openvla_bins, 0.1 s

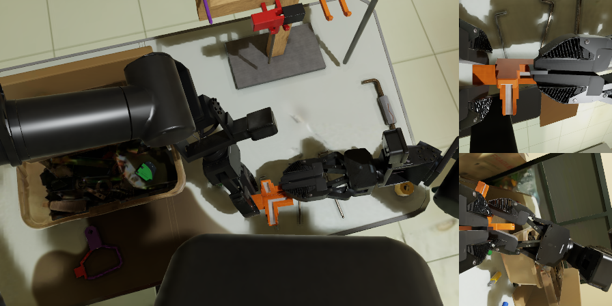R 119 60 695, -98 16 14, -9 -90 44, 5. L 50 102 726, 47 65 60, 0 68 -74, 26. Camera 780, 0 -23 -97

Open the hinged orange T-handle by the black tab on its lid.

128 126 129 114 129 129 0 128 128 128 128 128 128 0
